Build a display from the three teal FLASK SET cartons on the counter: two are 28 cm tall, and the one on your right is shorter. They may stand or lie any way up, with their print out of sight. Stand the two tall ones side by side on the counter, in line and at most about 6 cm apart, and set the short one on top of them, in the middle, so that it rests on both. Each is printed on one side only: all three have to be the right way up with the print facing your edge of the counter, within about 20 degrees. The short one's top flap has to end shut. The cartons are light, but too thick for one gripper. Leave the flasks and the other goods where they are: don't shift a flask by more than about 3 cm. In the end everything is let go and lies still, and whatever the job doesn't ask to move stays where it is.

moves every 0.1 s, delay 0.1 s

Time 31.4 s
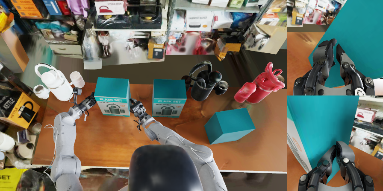C562 R476765385439492579580493560000e567733288 L429765394568510573563442448000e410732278

R504498460 L500511496
R504499453e533511488 L501511496
R505499450e531513485 L501510496
R509499451 L508509496
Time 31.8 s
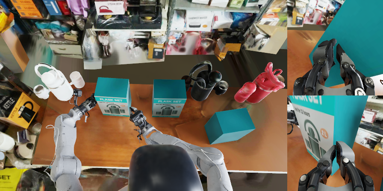C562 R477764370439492579579492560000e578735286 L429768393568510573564442449000e410732278

R509498451 L517506497
R512501467 L535502498
R513502482 L549501497
R516501493 L554500496
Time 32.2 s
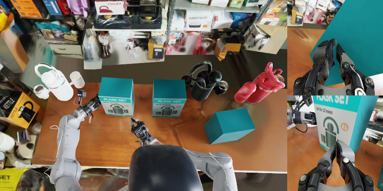C562 R480763354439492579579493561000e588737281 L438769393567511573564442450000e410735274

R516501493 L553500496
R517502493e515503490 L547500497
R518502494e516503489 L542501496
R518502495 L527500498
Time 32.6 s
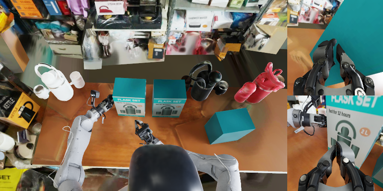C562 R486763351439492579579493561000e593737279 L456769392568511573564443449000e412741270

R517501496 L518500498
R510500498 L503500499
R504501499 L496500499
L488501499
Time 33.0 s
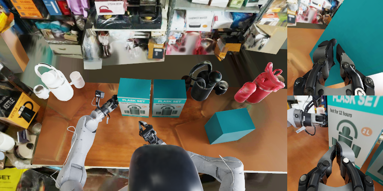C562 R490763350439493579579493560000e598737276 L461769391568510572563442448000e414742270

L483501500
L488499502
L495498502
hold
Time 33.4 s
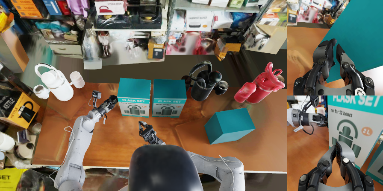C562 R490763349439493579579493560000e598737276 L457770391568511572564442449000e413741269

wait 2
R509499502500503502500 L498498495
R519498504499507504500 L496498491
R533497506496512508500 L494500482
R542495507495515511500 L494501476
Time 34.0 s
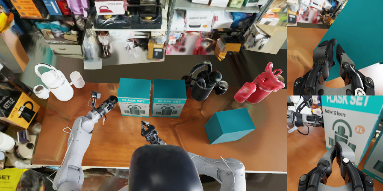C562 R496763350445491583584497555000e599738273 L456769389568510572563442448000e411742267

R552492508495520515500 L495500469
R558489509495523517500e508522463 L497499465
R558484509495523520500e503524461 L502498464
R558481509496524522500 L505498464
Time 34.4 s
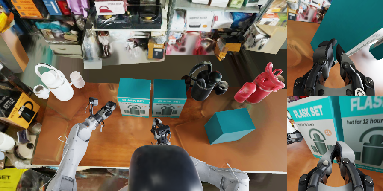C562 R516758354473487595594519529000e603744263 L454768377568510572564443448000e404743255

R554476508497523523500 L512498465498501500500
R550473508498521523500 L516498467497501500500
R551467509500520524500 L525496468494501500500
R552465509501520525500e476521478 L529496468492502500500e498502476
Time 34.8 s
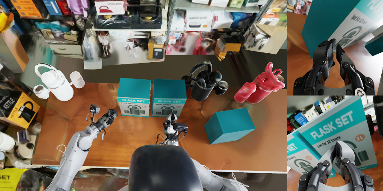C562 R539747357509487599587549499000e600752252 L459767365568513572564441451000e399743244

R554464509502518525500e476519480 L537495470491504499500e502504483
R555467508502515525500 L540495474489503499500
R558468509502512523500 L546494477487503499500
R560468509503509521500 L549495478486504499500
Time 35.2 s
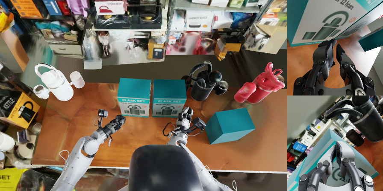C562 R564732361537493593561578482000e593757246 L475766353570526566563433460000e400744239

R562472510502505518500 L551495481486505499500
R564476509502503516500e508499493 L551493485486505499500
R567481508501500514500e515496489 L552493488486504499500
R568487508499498513500 L552494490487504499500e529514523
